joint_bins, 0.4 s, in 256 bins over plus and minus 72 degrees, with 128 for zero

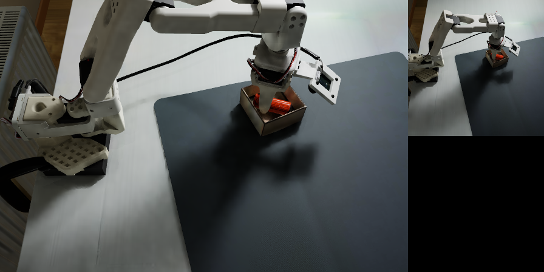R joints -12 32 -17 77 -117, 236 46 37, 1 2 -100, 31 95 2, 26. Camera 148 -280 476, 0 52 -85, 100 -1 0

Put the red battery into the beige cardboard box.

123 103 123 149 124 81
